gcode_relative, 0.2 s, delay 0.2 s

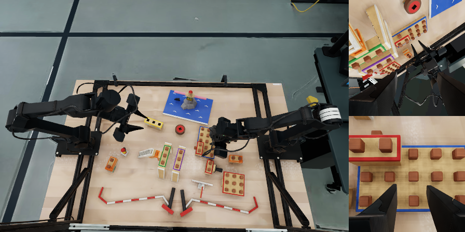R 19 -163 63, 9 49 -87, 98 -18 0, 28. L 24 152 255, 0 -78 -63, 81 -37 46, 42. Camera -307 13 1034, 42 1 -91, 2 -100 0

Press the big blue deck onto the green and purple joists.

T1 G91 G1 X0.8 Y3.3 Z-6.3 A0.0 B0.0 C0.0 S27.5
T2 G91 G1 X0.0 Y0.0 Z0.0 A0.0 B0.0 C0.0 S42.6
